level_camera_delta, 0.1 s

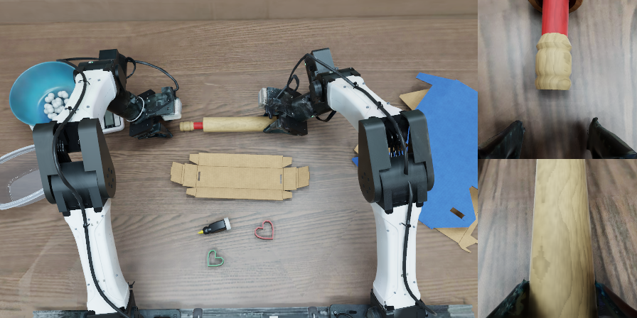R 61 879 426, -71 71 -3, -2 2 100, 36. L -183 883 420, 54 84 -1, 6 -5 -100, 40. Camera 900, -1 93 36, 100 1 0

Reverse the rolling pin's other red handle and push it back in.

R501499502501500500490 L509496503504504486499
